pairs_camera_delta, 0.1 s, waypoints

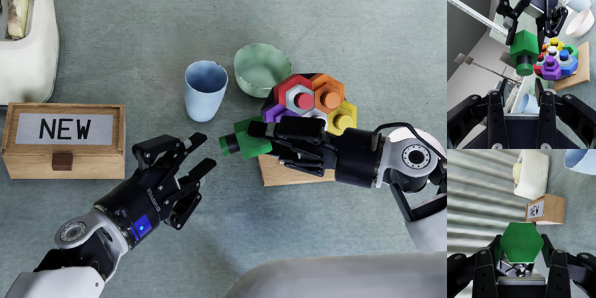R 48 -16 767, -94 -20 28, 19 40 90, 53. L -29 5 765, 66 -56 49, 26 79 55, 42. Camera 845, 13 -54 -83

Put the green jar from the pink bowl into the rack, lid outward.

R: position x=-6 y=-2 z=-2 rotation rx=+0.0 ry=-0.6 rz=+0.0 grip=-41 | L: position x=+0 y=+0 z=+0 rotation rx=-0.1 ry=+0.1 rz=-0.4 grip=-1
